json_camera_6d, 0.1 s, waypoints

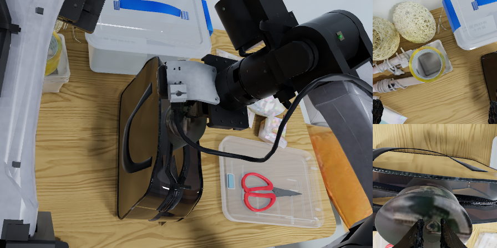R 10 -23 578, -54 25 80, -6 -96 25, 17. L -181 -165 477, -28 -7 96, 90 33 29, 94. Camera 718, 39 -40 -83
{"right": {"position": [0.010, -0.023, 0.578], "rotation": [-0.838, -0.087, -0.539, -0.064, -0.965, 0.255], "gripper": 0.017}, "left": {"position": [-0.181, -0.165, 0.477], "rotation": [0.333, -0.942, 0.034, 0.899, 0.328, 0.290], "gripper": 0.094}}

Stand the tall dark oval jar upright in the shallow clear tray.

{"right": {"position": [0.017, -0.029, 0.560], "rotation": [-0.818, -0.089, -0.568, -0.050, -0.973, 0.225], "gripper": 0.000}, "left": {"position": [-0.181, -0.165, 0.477], "rotation": [0.333, -0.942, 0.033, 0.899, 0.328, 0.290], "gripper": 0.094}}
